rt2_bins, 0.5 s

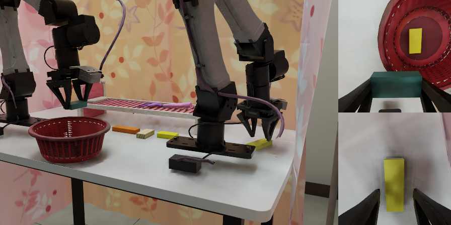R 176 -397 37, 18 -8 -98, -40 -92 0, 45. L -25 60 120, -2 -16 -99, -100 5 1, 59. Camera -689 -517 269, 89 40 -20, 41 -91 1

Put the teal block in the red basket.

0 128 128 128 128 128 128 126 83 111 105 128 127 128 203
